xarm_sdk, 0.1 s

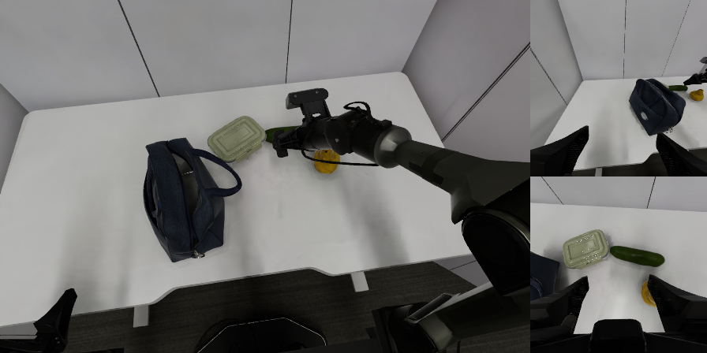R 404 -149 136, 54 22 -81, 23 -97 -10, 95. L 107 291 252, 86 -9 -51, -13 -99 -3, 100. Camera 18 -28 688, 47 -6 -88, -13 -99 0
right.set_servo_cartesian([404.0, -149.0, 136.5, -172.7, -35.3, 9.4])
right.set_gripper_position(811)
left.set_servo_cartesian([107.1, 290.9, 251.7, -176.7, -59.4, -10.1])
left.set_gripper_position(850)

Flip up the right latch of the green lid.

right.set_servo_cartesian([413.2, -95.5, 101.5, -177.0, -47.6, 23.8])
right.set_gripper_position(821)
left.set_servo_cartesian([107.1, 290.9, 251.9, -176.7, -59.5, -10.1])
